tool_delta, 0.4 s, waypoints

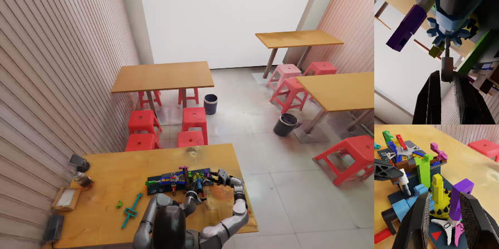R 109 954 427, -86 26 43, 45 0 89, 27. L 14 983 392, 18 43 89, -81 57 -11, 11. Camera 1085, -2 74 67, 100 3 0

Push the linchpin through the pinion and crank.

R501499500501500499501 L503502500499500500489
